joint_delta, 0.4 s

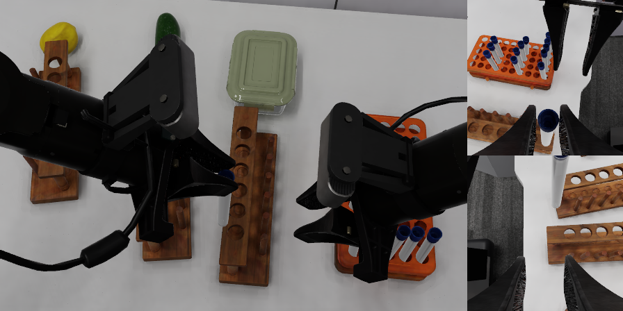R joints 17 81 -63 39 66 -77, 221 -79 252, 0 62 -79, 100 -3 -3, 24. L joints -35 80 -67 -44 50 65, 236 8 295, 13 -74 -66, -98 -18 1, 15. Camera 11 -25 739, 49 5 -87, 9 -100 0

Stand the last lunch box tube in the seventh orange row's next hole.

R568490487484484558501 L508489509462558576485
